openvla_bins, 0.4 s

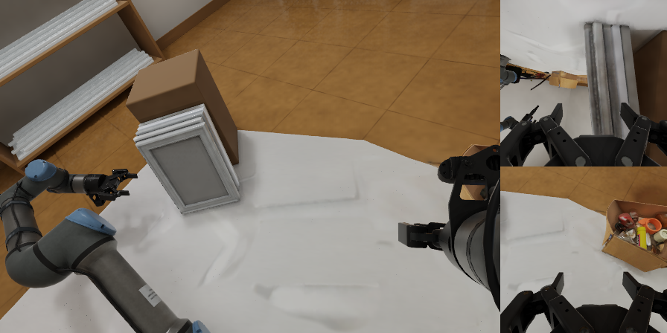R 302 101 413, 40 13 91, 92 0 -40, 88. L -445 68 1056, 100 1 -2, 2 -65 76, 87. Camera 881, -31 -61 -73

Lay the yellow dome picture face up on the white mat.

128 128 128 128 128 128 255 127 132 135 119 130 124 255
